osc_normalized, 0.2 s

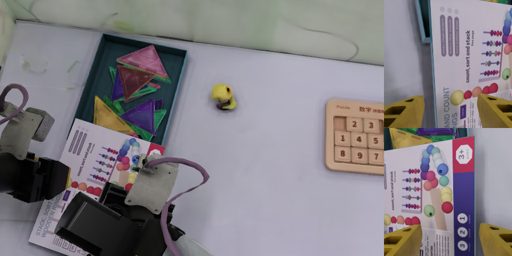R 208 107 74, 56 20 -80, -14 -93 -33, 51. L 241 249 63, 33 -41 -85, -25 -91 34, 48. Camera 56 -2 817, 35 4 -94, 11 -99 0

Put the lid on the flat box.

[0.001, -0.003, -0.062, 0.009, 0.016, -0.007, -0.10, -0.001, -0.006, -0.029, 0.000, 0.000, 0.000, -0.01]
